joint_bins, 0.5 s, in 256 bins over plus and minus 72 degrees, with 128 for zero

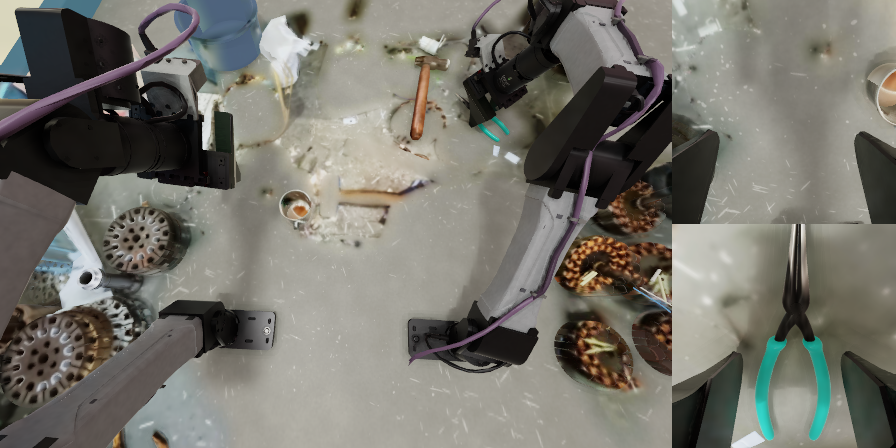R joints -12 146 131 -62 -15 -50, 516 -324 16, 26 21 -94, 64 -77 0, 62. L joints 1 65 60 -53 3 5, 258 227 174, 54 -4 -84, -10 -100 -1, 86. Camera 58 1 556, 29 3 -96, 5 -100 -2

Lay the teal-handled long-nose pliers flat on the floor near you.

128 129 130 127 127 128 0 128 128 128 128 128 128 255
